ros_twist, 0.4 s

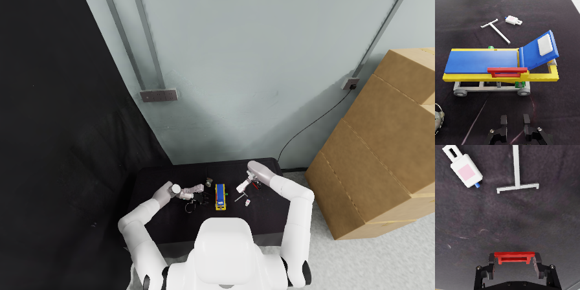R 546 -283 60, 15 -19 -97, 88 47 4, 57. L 460 85 49, -1 -77 -64, -100 1 0, 24. Camera -58 14 1181, 67 -3 -74, -7 -100 -3

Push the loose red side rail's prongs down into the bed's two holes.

right_twist: {linear: {x: -0.042, y: 0.110, z: 0.026}, angular: {x: 0.67, y: 0.16, z: -0.19}}
right_gripper: {position: 0.045}
left_twist: {linear: {x: 0.000, y: 0.000, z: 0.000}, angular: {x: 0.00, y: 0.00, z: 0.00}}
left_gripper: {position: 0.024}
